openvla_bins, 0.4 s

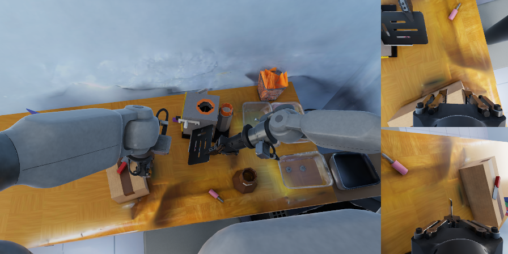R 56 94 914, -71 33 62, -70 -41 -58, 2. L -124 133 788, -1 44 90, -13 89 -44, 30. Camera 990, 0 -44 -90

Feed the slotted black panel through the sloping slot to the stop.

129 121 132 128 128 128 0 128 128 128 128 128 128 83
